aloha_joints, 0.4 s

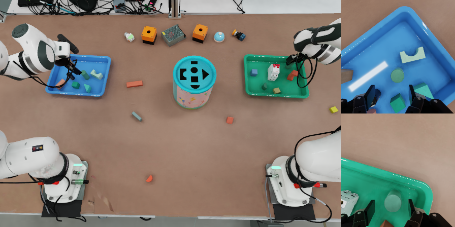R joints -10 22 -2 -127 19 159 -42, 581 -647 60, 20 5 -98, 23 -97 0, 61. L joints 14 5 -13 -144 -15 158 56, 506 537 102, 16 -12 -98, -66 -75 -2, 62. Camera -98 3 1024, 36 2 -93, 1 -100 -2
[0.244, 0.094, -0.223, -2.519, -0.254, 2.758, 0.985, 0.69, -0.167, 0.383, -0.042, -2.221, 0.337, 2.772, -0.736, 0.69]

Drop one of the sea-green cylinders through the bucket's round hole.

[0.248, 0.071, -0.237, -2.530, -0.295, 2.742, 1.003, 0.69, -0.174, 0.415, -0.034, -2.193, 0.344, 2.776, -0.745, 0.69]
